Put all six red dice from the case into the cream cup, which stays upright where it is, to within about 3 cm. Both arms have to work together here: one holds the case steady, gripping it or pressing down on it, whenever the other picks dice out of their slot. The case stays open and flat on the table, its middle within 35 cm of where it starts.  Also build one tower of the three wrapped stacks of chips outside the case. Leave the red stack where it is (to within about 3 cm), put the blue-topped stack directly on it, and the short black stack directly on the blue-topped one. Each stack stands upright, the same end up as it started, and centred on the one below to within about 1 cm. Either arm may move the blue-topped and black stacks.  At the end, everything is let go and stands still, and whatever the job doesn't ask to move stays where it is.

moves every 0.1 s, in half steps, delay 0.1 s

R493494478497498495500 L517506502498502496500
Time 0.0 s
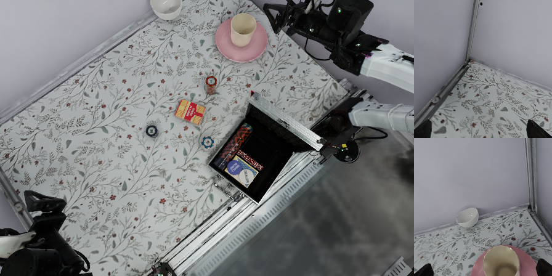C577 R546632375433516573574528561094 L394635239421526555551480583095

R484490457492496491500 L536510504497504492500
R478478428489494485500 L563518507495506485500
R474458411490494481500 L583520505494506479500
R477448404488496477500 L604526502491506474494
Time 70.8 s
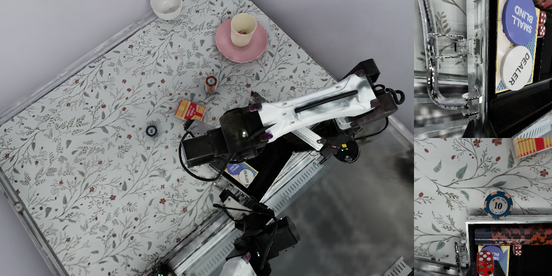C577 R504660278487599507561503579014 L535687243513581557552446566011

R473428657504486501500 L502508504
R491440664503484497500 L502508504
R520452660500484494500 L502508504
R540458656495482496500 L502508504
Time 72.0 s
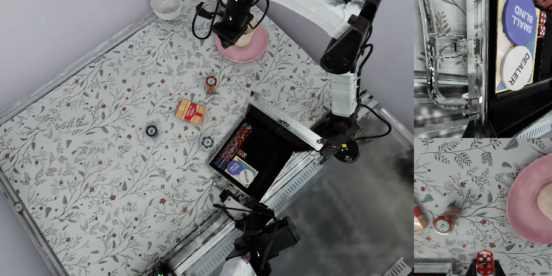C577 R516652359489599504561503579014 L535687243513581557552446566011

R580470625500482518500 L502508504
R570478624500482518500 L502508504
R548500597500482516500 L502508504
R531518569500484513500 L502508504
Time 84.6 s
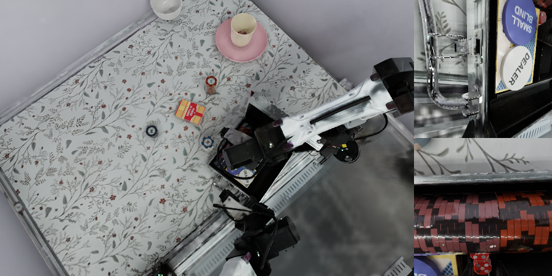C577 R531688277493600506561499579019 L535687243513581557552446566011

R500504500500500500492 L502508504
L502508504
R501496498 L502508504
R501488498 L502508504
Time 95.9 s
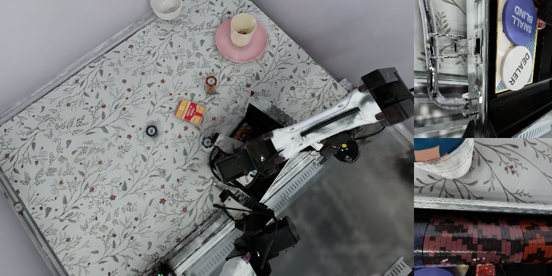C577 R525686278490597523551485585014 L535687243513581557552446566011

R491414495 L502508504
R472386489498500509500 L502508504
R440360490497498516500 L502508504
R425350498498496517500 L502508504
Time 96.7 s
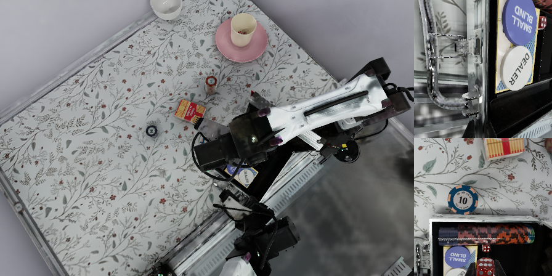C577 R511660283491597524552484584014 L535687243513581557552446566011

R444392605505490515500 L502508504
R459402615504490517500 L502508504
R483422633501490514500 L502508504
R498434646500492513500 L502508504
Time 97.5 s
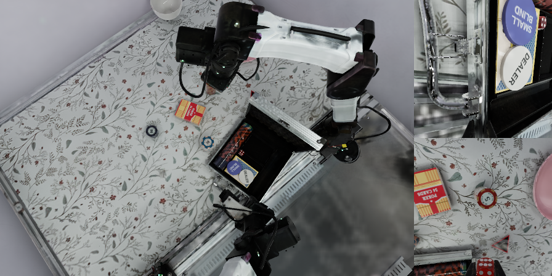C577 R509650329499597523555481582014 L535687243513581557552446566011

R534448638498492524500 L502508504
R532454641501490527500 L502508504
R533462642503490527500 L502508504
R533464645506490526500 L502508504
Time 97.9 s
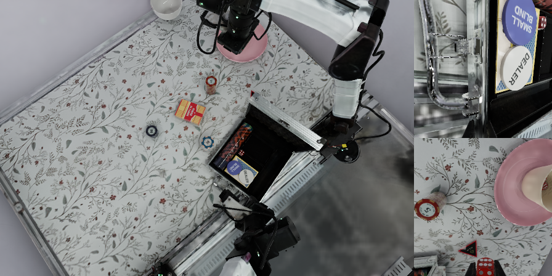C577 R521651354502599516558486580014 L535687243513581557552446566011

R528472645509490526500 L502508504
R523482644511490528500 L502508504
R501500625512488526500 L502508504
R485508606515488526500 L502508504
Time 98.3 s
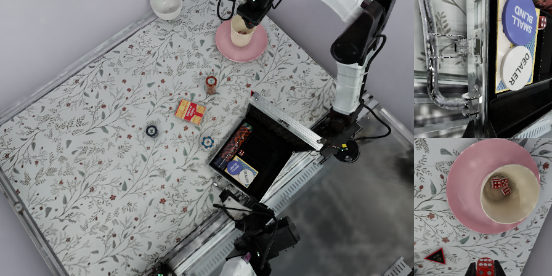C577 R536655378501599511560490579014 L535687243513581557552446566011

R464512575517488526500 L502508504
R450518555519488524500 L502508504
R447518536517490523500 L502508504
R447514534517492523500 L502508504
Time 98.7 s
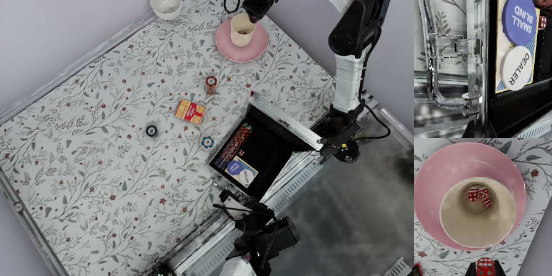C577 R538662385500599511559491580014 L535687243513581557552446566011

R447494531519494524500 L502508504
R450478528520496523500 L502508504
R451466526520496523500 L502508504
R453462523519496521500 L502508504
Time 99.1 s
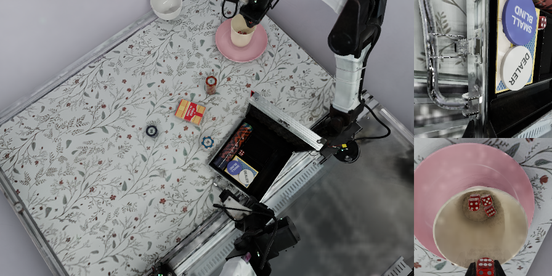C577 R537667386499599511558492581014 L535687243513581557552446566011

R456462520517496520500 L502508504
R457462519516496519500 L502508504
R462462517514498517500 L502508504
R470464516513498516500 L502508504
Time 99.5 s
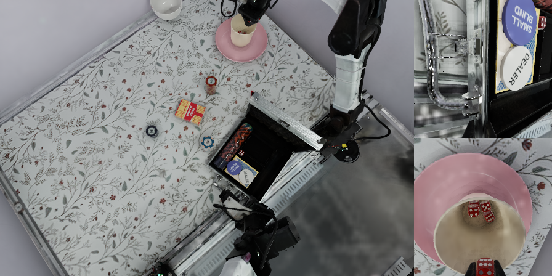C577 R535667388496599513558491581014 L535687243513581557552446566011

R477466512511498512500 L502508504
R483472507508498509500 L502508504
R490476502506500505500 L502508504
R496480499 L502508504
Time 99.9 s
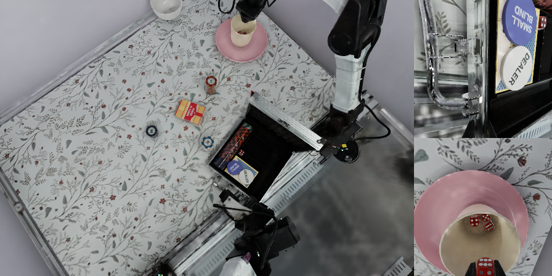C577 R532665390491598517558491581014 L535687243513581557552446566011

R500484497 L502508504
R504492498 L502508504
R504498498 L502508504
R504504498 L502508504
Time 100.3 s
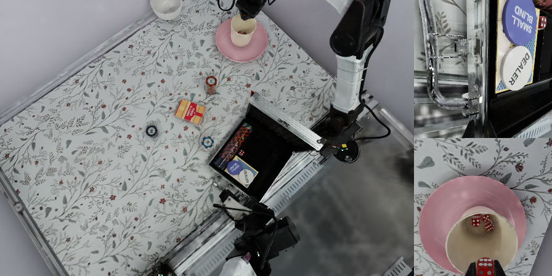C577 R531663389489598519557491581014 L535687243513581557552446566011

R503506500 L502508504
R503506500 L502508504
R503506500 L502508504
R503506500 L502508504
R503506500 L502508504
R503506500 L502508504
R503506500 L502508504
R503506500 L502508504
R500520500 L502508504
R497536503 L502508504
R496552507 L502508504
R494568510 L502508504
R492582512 L502508504
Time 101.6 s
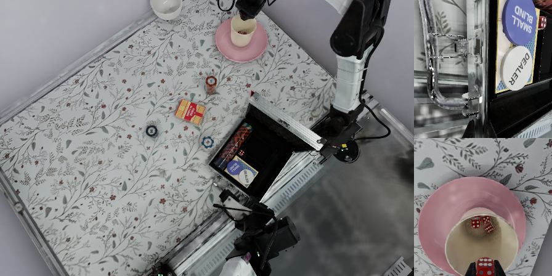C577 R531664390489598519557491581014 L535687243513581557552446566011

R491590516 L502508504
R493588515 L502508504
R494580513 L502508504
R495558509 L502508504
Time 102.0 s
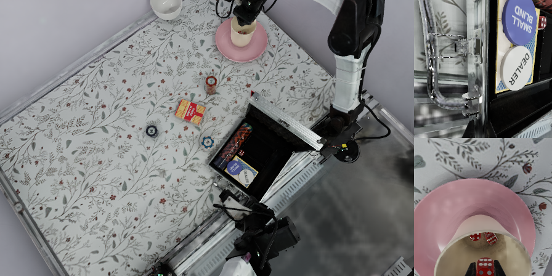C577 R530672391489598519557491581014 L535687243513581557552446566011

R498542506 L502508504
R500536503498500499514 L502508504
R503536500497500497509 L502508504
R503536497495498496506 L502508504
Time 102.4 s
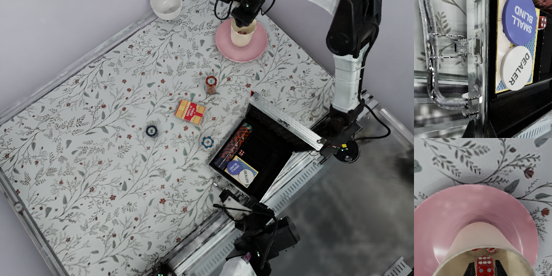C577 R529674392488597520557490581021 L535687243513581557552446566011

R503534497 L502508504
R504532495 L502508504
R503526497 L502508504
R501512498 L502508504
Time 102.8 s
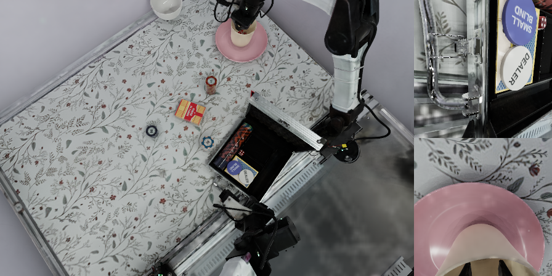C577 R529677392490598518557491581023 L535687243513581557552446566011

R500478500 L502508504
R498452499 L502508504
R498412493 L502508504
R498376487 L502508504
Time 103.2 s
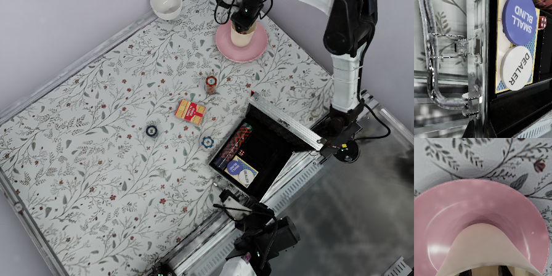C577 R529677392490598517557491582023 L535687243513581557552446566011

R496368470 L502508504
R501378450 L502508504
R494408415492500493500 L502508504
R482422392491502492500 L502508504
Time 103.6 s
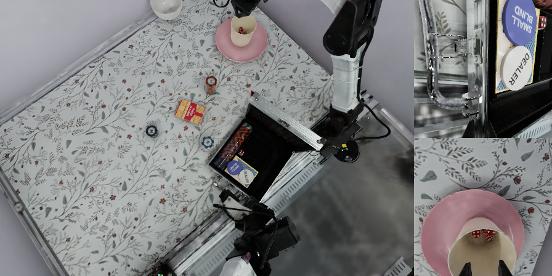C577 R527661391487597520557490582023 L535687243513581557552446566011

R466440365491504495500 L502508504
R455440347495506496500 L502508504
R448442336498508499500 L502508504
R451448333498510499500 L502508504
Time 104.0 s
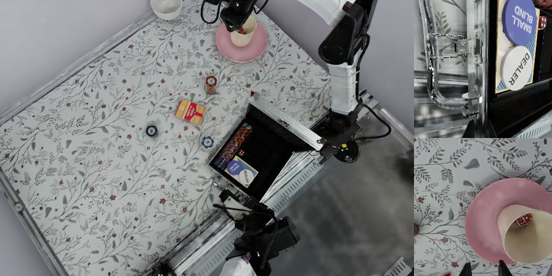C577 R517657372490599514553494584023 L535687243513581557552446566011

R458462334498512499500 L502508504
R463472341498514499500 L502508504
R466478344500514500500 L502508504
R466478344502514501500 L502508504
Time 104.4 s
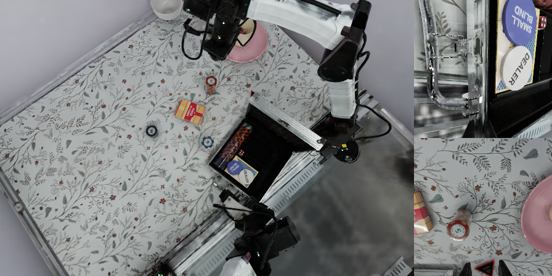C577 R506656345490599511552496586023 L535687243513581557552446566011

R469484343502514501500 L502508504
R470488345502516501500 L502508504
R482494347503516503500 L502508504
R490498346503518503500 L502508504
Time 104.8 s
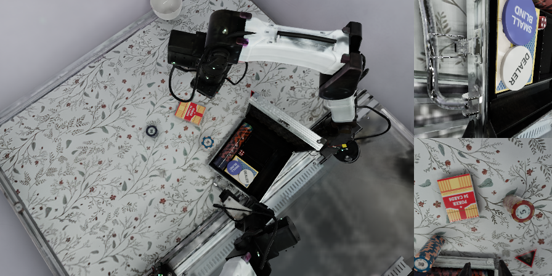C577 R497656314489599509551498586023 L535687243513581557552446566011

R516506356503518503500 L502508504
R536512364503520500500 L502508504
R563520388504520498500 L502508504
R575500404503520505500 L502508504
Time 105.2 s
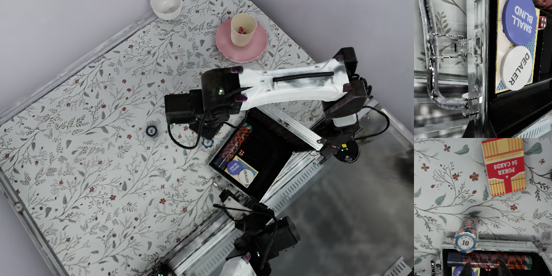C577 R501663289495600508553495585023 L535687243513581557552446566011

R594494428502520510500 L502508504
R604492444498518514500 L502508504
R600510467497518513500 L502508504
R589528482495516512500 L502508504
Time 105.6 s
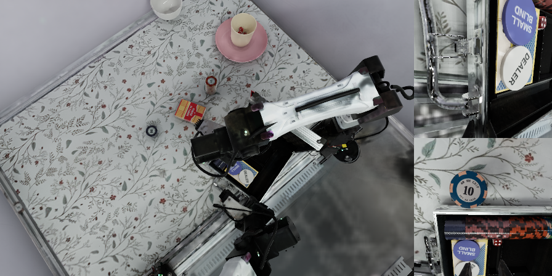C577 R517667279498600509556494583023 L535687243513581557552446566011

R558542494494514510500 L502508504
R535552499494510510500 L502508504
R508542499495508512500 L502508504
R494534500495506512500 L502508504
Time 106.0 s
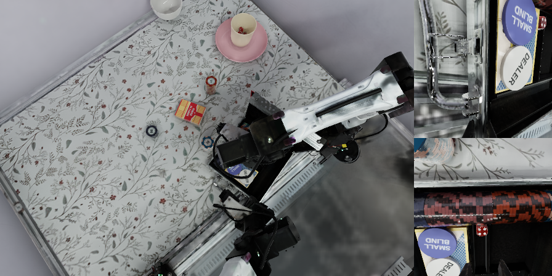C577 R530679279499600508560494580023 L535687243513581557552446566011

R486516501495504515500 L502508504
R486512504496504510500 L502508504
R492502503498502509500 L502508504
R495492503499502507500 L502508504
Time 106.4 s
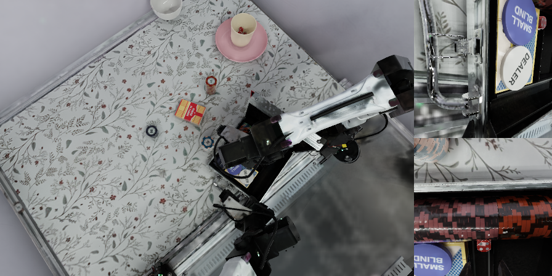C577 R529683278496600507560497580023 L535687243513581557552446566011

R499490504 L502508504
R500488506 L502508504
R503486505 L502508504
R503486505 L502508504
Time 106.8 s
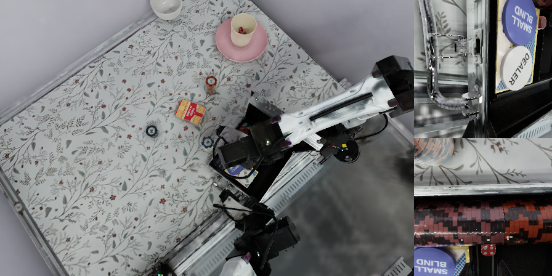C577 R528683278494600506560499580023 L535687243513581557552446566011

R503486505 L502508504
R503486505 L502508504
R503490505 L502508504
R505494507 L502508504
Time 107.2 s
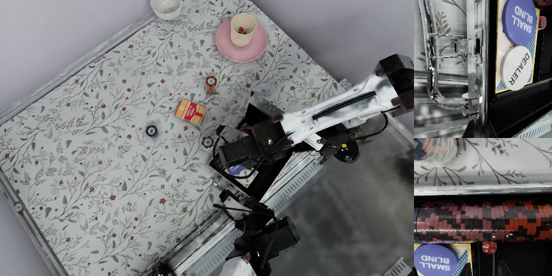C577 R528682278492600506561500580023 L535687243513581557552446566011

R503500505 L502508504
R503500505 L502508504
L502508504
L502508504
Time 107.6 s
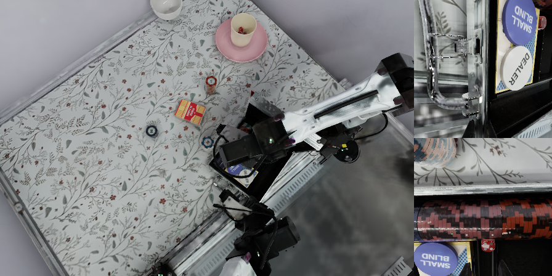C577 R528682278492600506561500579023 L535687243513581557552446566011

L502508504
L502508504
L502508504
R497512503 L502508504
R499522504 L502508504
R500528506 L502508504
R499530502 L502508504
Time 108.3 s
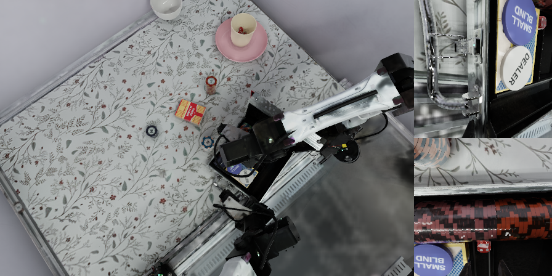C577 R530683279494600507562498579023 L535687243513581557552446566011

R491528498 L502508504
R488528495 L502508504
R490532496 L502508504
R493536496 L502508504
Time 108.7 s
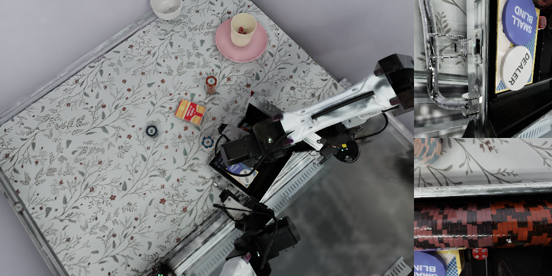C577 R529685279493600507562499579023 L535687243513581557552446566011

R494532498 L502508504
R494528498 L502508504
R494524498 L502508504
R494522498 L502508504
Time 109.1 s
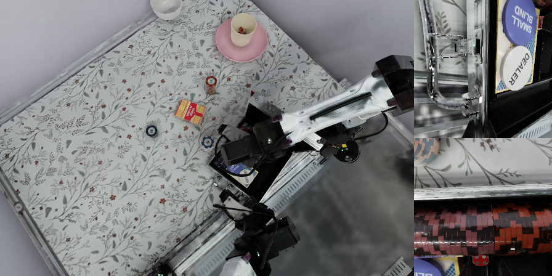C577 R529686279492600506562500579023 L535687243513581557552446566011

R494522498 L502508504
R497518497 L502508504
R498510499 L502508504
R498504499 L502508504
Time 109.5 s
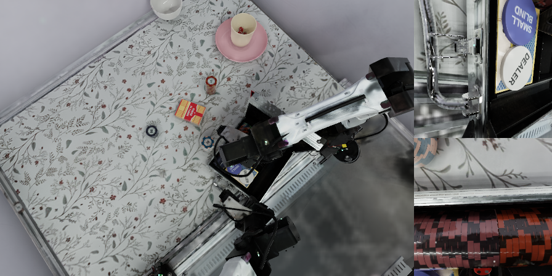C577 R529688279493600507562499579023 L535687243513581557552446566011

R498504499 L502508504
R498504499 L502508504
R498504499 L502508504
R498504499 L502508504
R498504499 L502508504
R498504499 L502508504
R498504499 L502508504
R498504499 L502508504
R498504499 L502508504
R498504499500498500492 L502508504
R500504500500498500492 L502508504
R500504500498498499489 L502508504
R504504501500500497494 L502508504
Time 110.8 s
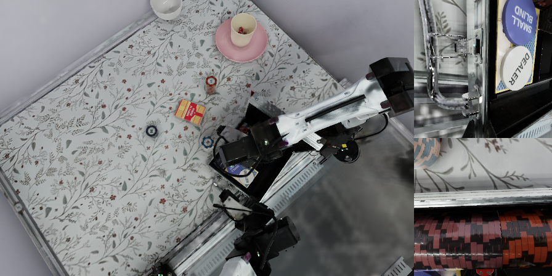C577 R528688279492599506562500579015 L535687243513581557552446566011

R504504501 L502508504
R504504501 L502508504
R504504501 L502508504
R506496500500500497505 L502508504
R506488500 L502508504
R506468500 L502508504
R504450498 L502508504
R493416496 L502508504
R485388493 L502508504
